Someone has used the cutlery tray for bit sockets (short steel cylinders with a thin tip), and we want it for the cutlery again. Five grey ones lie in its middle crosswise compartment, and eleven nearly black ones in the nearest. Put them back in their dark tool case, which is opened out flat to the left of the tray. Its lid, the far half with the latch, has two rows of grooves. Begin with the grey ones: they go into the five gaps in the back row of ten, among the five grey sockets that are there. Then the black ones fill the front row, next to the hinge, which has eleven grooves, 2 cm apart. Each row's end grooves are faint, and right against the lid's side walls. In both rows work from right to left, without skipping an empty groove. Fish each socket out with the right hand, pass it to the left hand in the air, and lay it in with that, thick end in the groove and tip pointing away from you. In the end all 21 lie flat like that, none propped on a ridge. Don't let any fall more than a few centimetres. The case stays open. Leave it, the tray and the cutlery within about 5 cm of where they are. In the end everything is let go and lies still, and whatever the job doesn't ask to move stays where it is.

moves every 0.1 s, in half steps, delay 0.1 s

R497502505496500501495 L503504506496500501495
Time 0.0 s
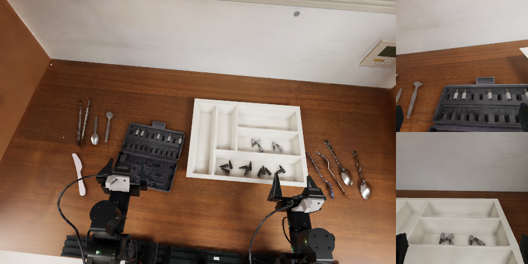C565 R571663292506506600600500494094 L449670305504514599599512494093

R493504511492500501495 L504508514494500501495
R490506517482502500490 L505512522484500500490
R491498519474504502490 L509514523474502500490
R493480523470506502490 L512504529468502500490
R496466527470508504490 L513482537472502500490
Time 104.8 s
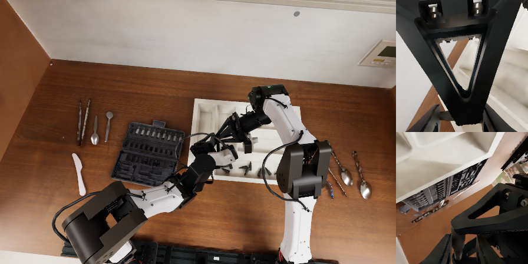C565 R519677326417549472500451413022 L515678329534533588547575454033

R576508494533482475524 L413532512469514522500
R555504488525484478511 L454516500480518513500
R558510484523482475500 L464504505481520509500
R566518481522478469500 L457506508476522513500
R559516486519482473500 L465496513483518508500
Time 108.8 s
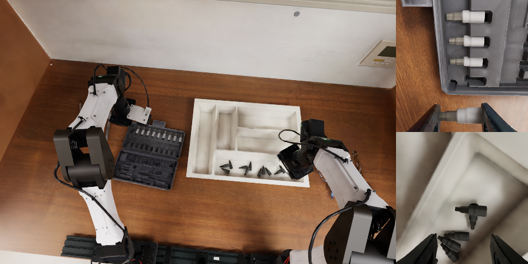C565 R581696309497599512547512412045 L438696352500600505481505402034

R510508501 L499522496
R506508499 L499516496
R504508499 L500508498
R502508498
R500506500
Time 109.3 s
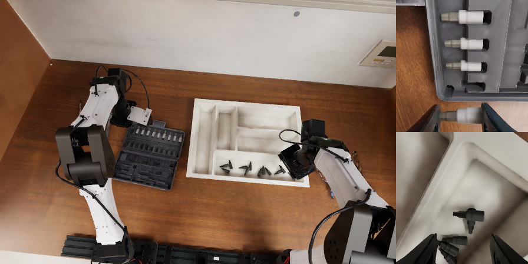C565 R582697309499599512547511412045 L438699352500600502481502402034

hold
hold
hold
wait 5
R500508500498500500500 L502508498
R500516502496502501500 L502514498
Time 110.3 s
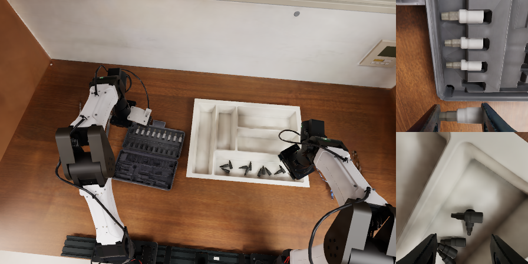C565 R582697309499599511547510412045 L437699352500600503481503402034

R500528502494502501500 L502518498496500501500
R500530502494504501500 L504520497
R502526502494504501500 L504518497
R500522500494504501500 L502514500496500501500
R500518500 L502512500
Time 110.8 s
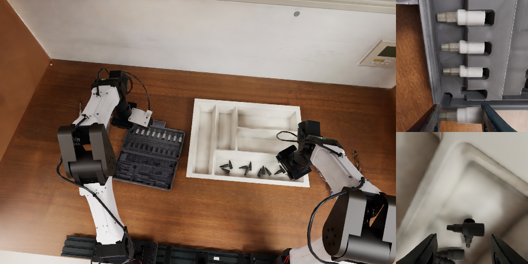C565 R582703309498600507547507412045 L438702351500600501481501402034

R500514502 L502512500
R500514502498502500500 L502506502
R499516496 L502504502
R499516496496502501500 L502504502
R500512498 L502506500498500500500
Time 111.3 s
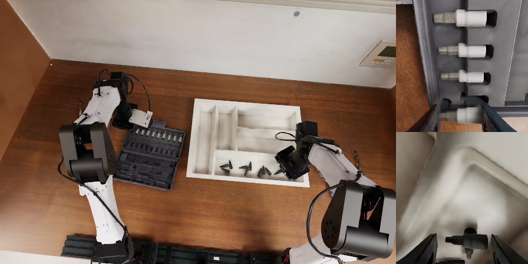C565 R582706310498600505546506412045 L438705351500600500481500402034

R499510496 L502506498
R499508496496502501500 L502508500
R499506494 L502504500
R499504496
hold
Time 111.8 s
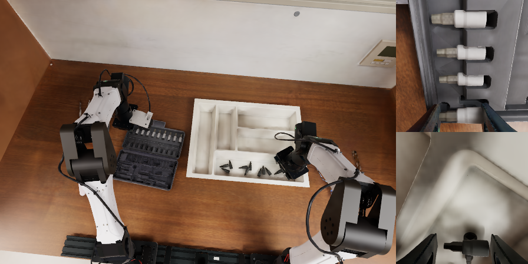C565 R582708310497600504546505411045 L438706351500600499481499402034

hold
R500500498498502500495 L502500500498500500514
R500500498498502500495
R500500500500502500490 L502500502500500500496
R500498502500502500490 L503498504500500500490
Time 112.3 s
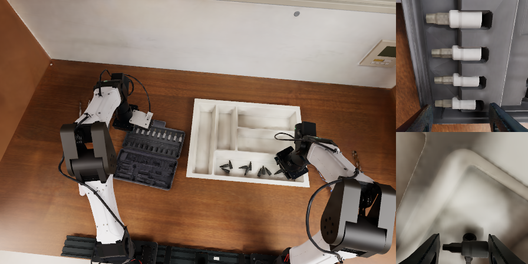C565 R582708310497600504546505411039 L438706351500600498481499402044

R500498500500500500490 L503496504500500500495
R500498502500500500490 L503496506
R500498502500500500495 L501494508
R500498502502500500495 L501492506
R500498502500500500495 L501494504
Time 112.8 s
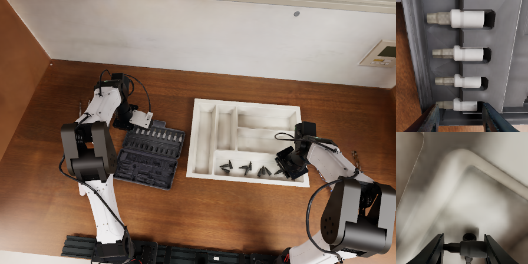C565 R582708310497600504545505411034 L438706351500600499481499402036

R500498502500500500505
hold
hold
hold
hold
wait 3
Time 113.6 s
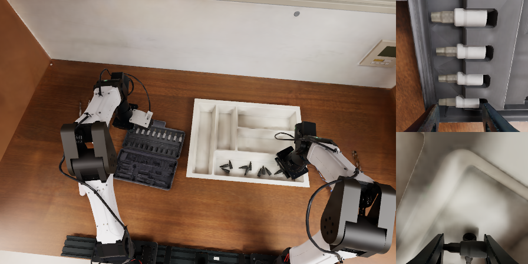C565 R582708310497600504545505411034 L437706352500600499481499402036

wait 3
R500494502502500500500 L498488502504500501500
R501488504504500499500 L499476506506500501500
R501476508510500497500 L507450505510498499500
R502462512514500496500 L515424504512494498500
R502440512520500495500 L532418500507480491500
R502420512524500495500 L548414499504470485500
R487414512522500499500 L560424498502462482500
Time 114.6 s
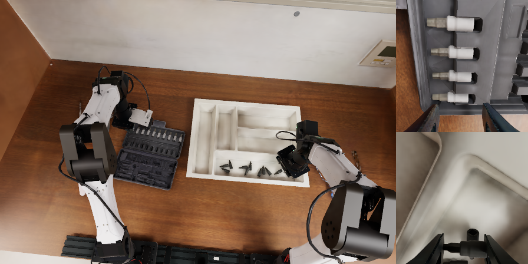C565 R583704311499600508545508411034 L439701349502600495485496401036

R474418514517500504500 L566436493497456478500
R454434518510502513500 L565442489495454476500
R435446525505502524500 L567446489493452475500
R421456525502504530500 L569450487491452475500
R415466526499504534500 L571452488491452475500
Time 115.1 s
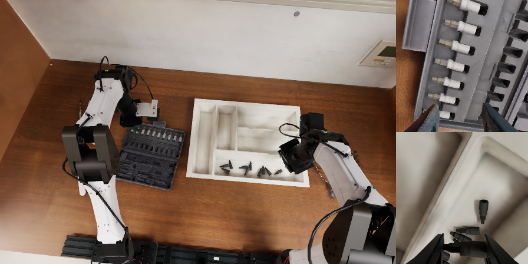C565 R578691313496599512542513410034 L450694346516598488510487401036

R412478522495506537500 L571454486491452475500
R410482518491506540500 L571454484488452473500
R410480518492506542500 L572450480488452473500
R408478521494504541500 L571448476486452474500
R406478519494504541500 L573448470484452472500
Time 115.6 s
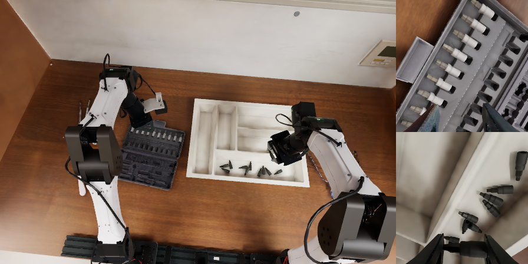C565 R565687317477597507536515408034 L461691344533593485535474410036

R405478517492504542500 L573450470484452472500
R405476515490506542500 L573454470484452472500
R405476515490506542500 L573454472484452472500
R405476513490506542500 L573454470482454472500
R405476513490504542500 L572454468482454472500
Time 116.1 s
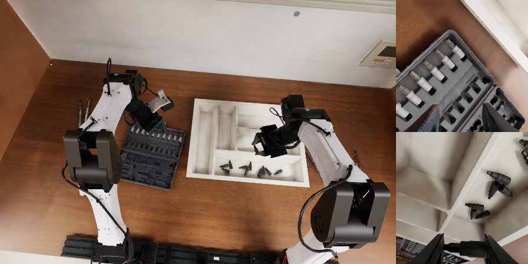C565 R551684321457590503528517406034 L473686339550586487554457428036

R407476511488504542500 L570454468480454472500
R405476511488504542500 L570454466478452471500
R404476509488506542500 L570454466478452471500
R404474509488506542500 L570456464476452471500
R409474512488506542500 L568456463474454471500
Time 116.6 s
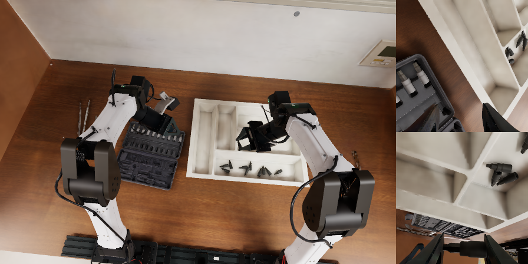C565 R536682324440580499521514403034 L485683336565576496564443450036

R411474512488504542500 L565458461472454470500
R418476509489504540500 L565460459472454470500
R422476507489502538500 L565464457470454470500
R430478502488502534500 L561466455468456472500
R437482500490500530500 L551472459466460476500
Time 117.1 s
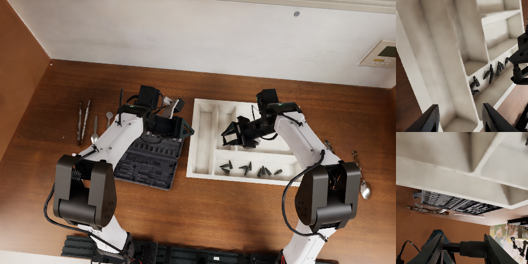C565 R523680327426567498515513402034 L498679333576564509564428473036

R451484497491500523500 L534478465471470482500
R459486494493498519500 L526484470476476485500
R463488495496498515500 L525486474484482488500
R463490495498498512500 L525486474489486491500
R465492493498496512500 L521484475491488493500
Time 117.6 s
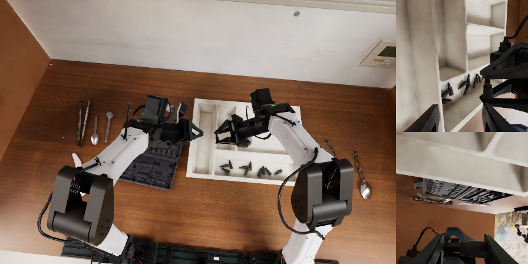C565 R518679329421561498512511401034 L505677330580558515559419494036

R472494490495496511500 L509486481495490497500
R474496489495496511500 L510490485498494498500
R475496491497496510500 L512492486
R473496492499496510500 L516492486
R474498489497496508500 L512494486504496499500
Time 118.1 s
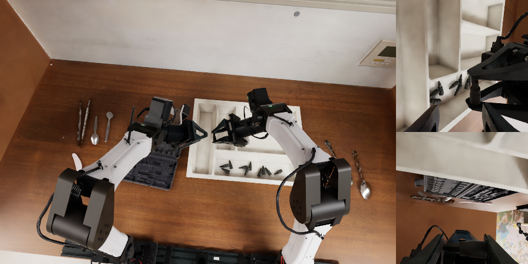C565 R516679329420560498511511401034 L509676328581556515557418500036

R478498487497496508500 L504496487
R480498487497496508500 L500496486
R482498486497494508500 L498492488
R482500484497494508500 L498490488
R482500486497494508500 L498490488
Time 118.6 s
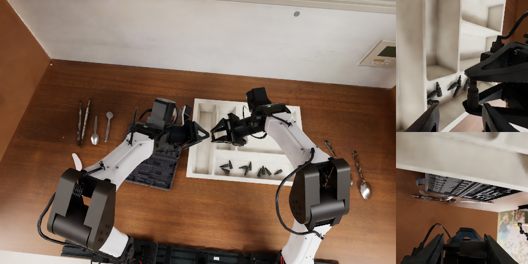C565 R515679329420559498510511401034 L510677328581557516557418502036

R486500486497496506500 L501490490
R492502489497496505500 L501494496
R497506492
R499504494
R499504496
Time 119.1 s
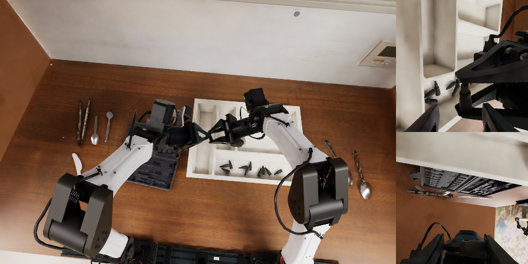C565 R512678328418557496512511401034 L510676327581556518557418500036

R501502496
R502502498
hold
hold
hold
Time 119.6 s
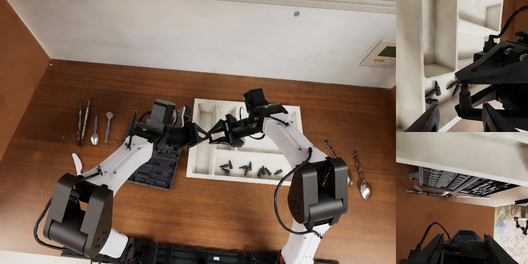C565 R512678328418556495513511401034 L510676327581556518557418500036

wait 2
L506500499498500498500
L510502501496498499500
L516504502494496499500
L516508502492494499500
L510510503492494499500
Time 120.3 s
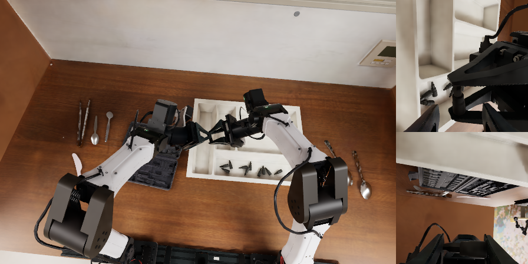C565 R512679328418557495513510401034 L512675327581555518556417500036

L508516503492496501500
L508522503492498503500
L510524503494498503500
L511524507494498503500
L507528505492498503500
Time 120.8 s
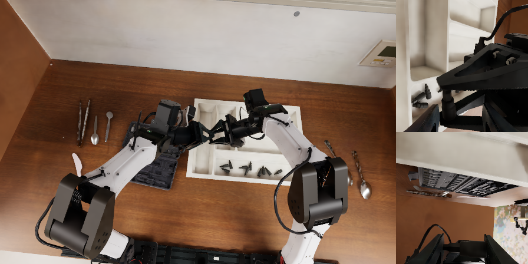C565 R512679328418557495513510401034 L514674327582554519555417501036

L505530505492498503500
L503528506494498503500
L503528504492500503500
L502530502492500503500
L502530500492500503500
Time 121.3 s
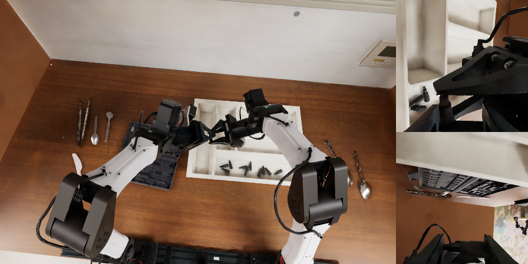C565 R512679328418557495513510401034 L515675328582554520555417502036

L500520500494500503500
L500510500
L500504500
hold
hold
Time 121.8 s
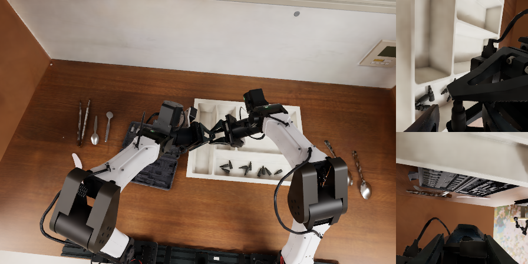C565 R512679328418557495513510401034 L515678328581556518556417504036

hold
L500500500500500500495
L500500500500500500495
L500500500500500500490
L500500500500500500490
L500500500500500500490
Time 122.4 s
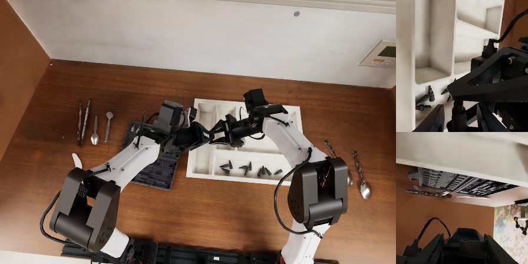C565 R512679328418557495513510401034 L515678328581556518556417504026

L500500500500500500490
L500500500500500500490
L500500500500500500492
L502498500500500500494
L502496500500502500495
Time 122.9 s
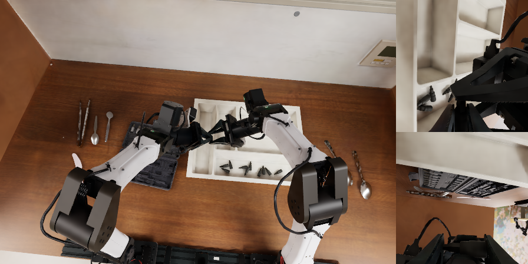C565 R513679328418557495513510401034 L515678328581556519557418504011

L502496500500502500495
L502496500500502498495
L502496502500500498505
L502496502
L502496502
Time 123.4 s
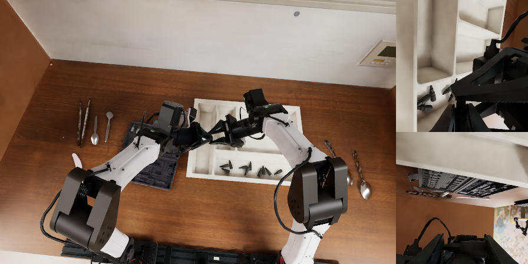C565 R513679328418557495513510401034 L515678328580556518557418505011

L502496502
L502496502
L502496502
L502496502
L502496502
L500496502
L500496502
L500496502
L500496502
hold
R498500498500500502514
R498500498500500502510
R498500498500500500505
hold
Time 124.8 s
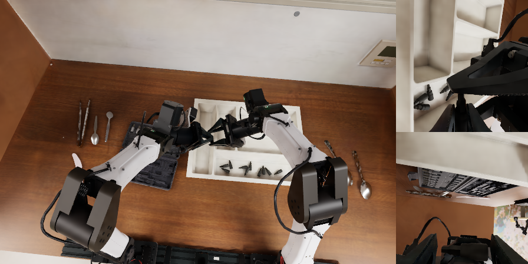C565 R512679328418557495513510401045 L515678327581555517555417505011

L496502503
hold
hold
R512494498 L488508502503500504500
R524486499 L480512501
R550488493503498492500 L472518500502504514500
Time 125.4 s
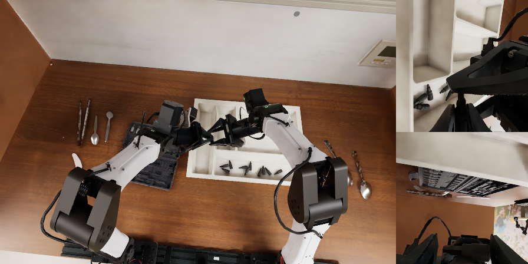C565 R513679327418557494513509401044 L515678327581555517555417505011

R570486495512496484500 L462524499501506524500
R590496494518494471495 L455522508505508534500
R596498493527490462495 L455518514511512537500
R574490498528490468490 L464516515514510528500
R578490493527488464490 L462520515512510531500
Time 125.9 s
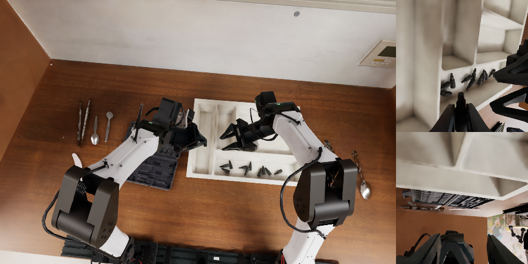C565 R525680324425566492516506401037 L509681326572568511568427505011

R587500484525488458490 L455526510507510537500
R577502486521490463493 L461522511508510531500
R584508478519490461500 L460522516511510533500
R590518468514490456500 L455524512507510537500
R581518469509492462500 L459522512506508531500
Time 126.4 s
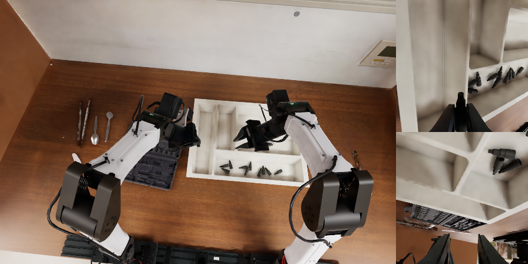C565 R536680322440580497524514404024 L503684326558581508581441499011

R586518468510492458500 L457522512507510533500
R592522465512490456500 L454524506505512538500
R581518469509492462500 L461522507504510532500
R585518472510492458500 L459524508505510534500
R593522471514490454500 L456526506503512538500
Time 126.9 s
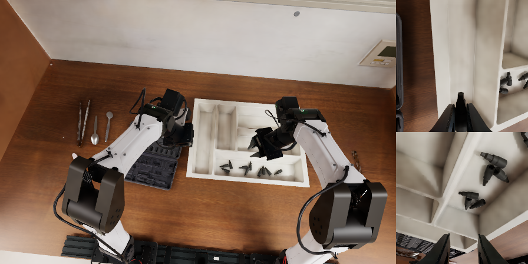C565 R549684317458591499531513406024 L497687327542590506591458494011

R583518473511492460500 L462524505503510534500
R589518472510492458500 L460526505503512536500
R593522469512490454500 L460526501503514538500
R581518469507492461500 L466522501503512534500
R579516469507492461500 L468522500503512534500
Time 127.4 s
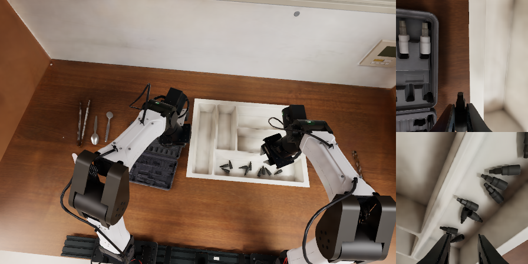C565 R561689313478597505538513408024 L490691328524597504597476489011

R575518474507492463500 L468522500502512532500
R569518472505494465500 L472520500502510530500
R563514475504496471500 L474520500500508526500
R555512476503496475500 L476518499501508522500
R549510477501496480500 L480518499500506518500
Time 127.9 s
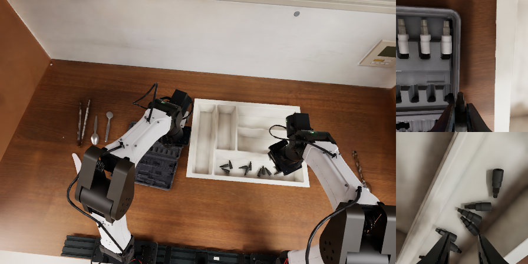C565 R570693311493599510543511410024 L487694329510599504598491484011

R543510478500496482500 L481516496500506516500
R538506481500498484500 L483516492498506514500
R534506483500498488500 L485518492497506510500
R532508484501500490500 L487522492497506508500
R532510484501500490500 L486524490497504508500
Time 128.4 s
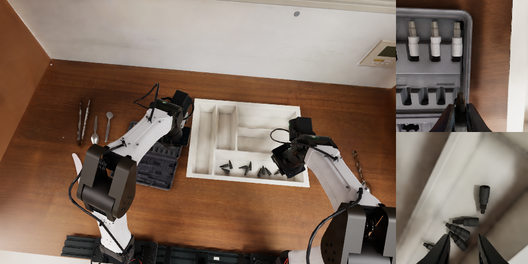C565 R574696309498599510545510411024 L485695329505600504598496483011

R528508482499500490500 L486526490497504508500
R524504483499500490500 L486524486495502509500
R522500485499500492500 L484524484493502509500
R520500485499500492500 L483524482493502509500
R520498487499500492500 L485522482495502509500
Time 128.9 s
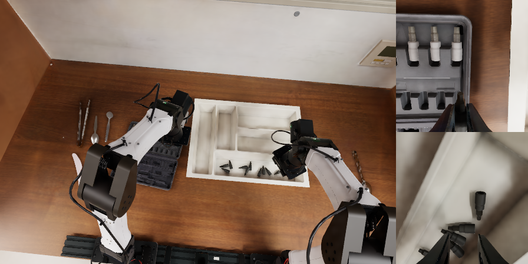C565 R576697309499599510545510411024 L485696330505600505598496482011

R518498485499500492500 L486520484495502509500
R517498490499500492500 L488516487497502506500
R511498494 L493508493
R506500497 L497506494
R503500495
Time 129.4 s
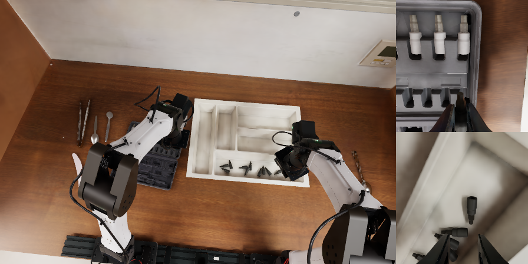C565 R578697308502599510545508411024 L483699328502600503598499482011

hold
hold
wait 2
R498510500498500502500 L504504499498502500500
R500520500494500503500 L504510497
R500538500490500503500 L506514497496504501500
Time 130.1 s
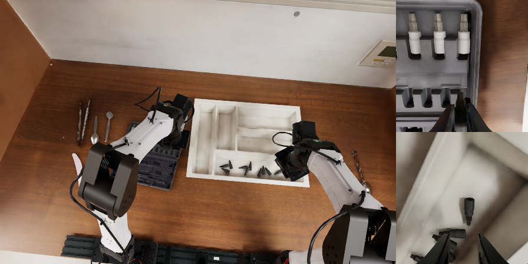C565 R579697307503599510545508411024 L483699328501600503598499481011

R500550500488500504500 L506514497
R500554498487500506500 L506512497
R497548496489500506500 L506512497496502499500
R496542499491500505500 L504512497
R494538499491500505500 L502514498
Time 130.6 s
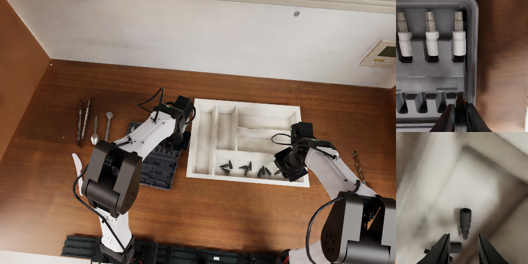C565 R580703307502600506545504411024 L484702327501600501598500479011

R494532497493500505500 L502508500
R494530499493500505500 L502508500498500500500
R494530499493500505500 L502510498
R494530499493500505500 L502510498
R494526501495500505500 L502508498496500499500
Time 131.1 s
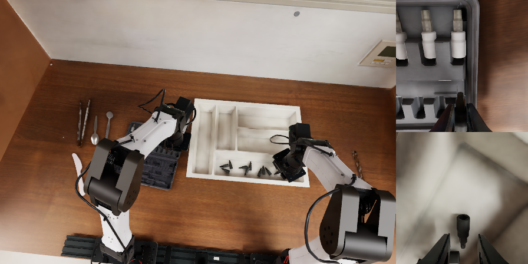C565 R579706307502600503545501411024 L484703327500600500598500479011

R494524501495500505500 L502508498
R494524501495500505500 L502508500
R494524501495500505500 L502504502
R494520501 L502502502
R494518501
